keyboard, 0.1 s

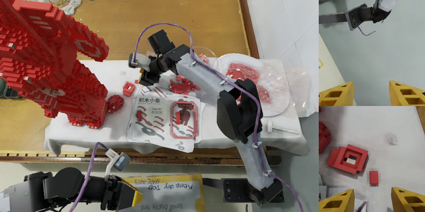R -70 689 367, -64 76 6, 10 1 99, 35. L -57 550 -56, 93 32 -15, 30 -94 -14, 35. Camera 747, 0 94 33, 100 0 0

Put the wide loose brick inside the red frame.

R> x1
